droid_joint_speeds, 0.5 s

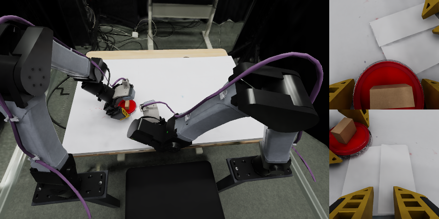R joints 76 117 56 4 45 47, 214 62 18, 78 20 -60, 26 -97 1, 21. L joints -10 112 58 -33 43 87, 292 142 13, -9 -67 -74, -99 14 0, 81. Camera -110 62 583, 55 -10 -83, -11 -99 5

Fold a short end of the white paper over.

[0.00, 0.00, 0.00, 0.00, 0.00, 0.00, 0.77, 0.00, 0.00, 0.00, 0.00, 0.00, 0.00, 0.25]
